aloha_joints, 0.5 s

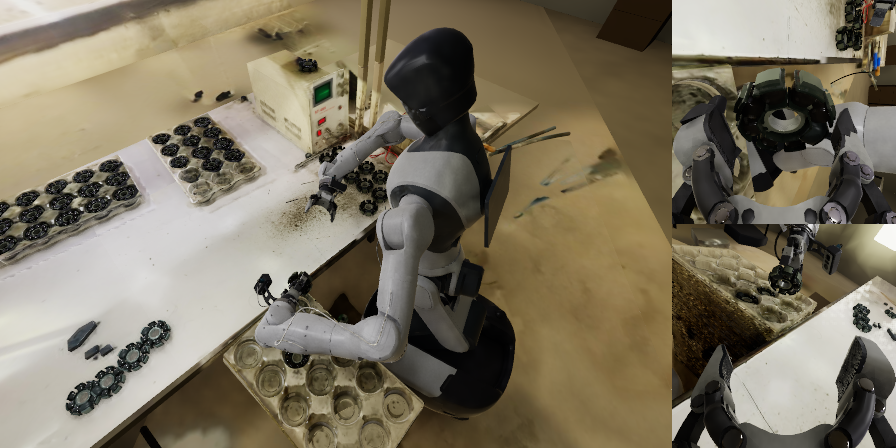R joints -11 -73 -23 -62 -64 -27 -60, 354 122 184, -34 94 0, 86 31 41, 102. L joints 121 -27 -114 -89 -29 -38 -72, 274 388 145, 26 -80 -54, -26 -59 76, 87. Camera -111 800 1182, 31 -53 -79, -87 -50 0
[2.117, -0.479, -1.988, -1.561, -0.515, -0.668, -1.261, 0.72, -0.188, -1.279, -0.398, -1.087, -1.113, -0.466, -1.043, 0.85]

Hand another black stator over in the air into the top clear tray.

[2.263, -0.389, -2.145, -1.489, -0.383, -0.678, -1.281, 0.38, -0.187, -1.277, -0.402, -1.089, -1.116, -0.469, -1.040, 0.85]
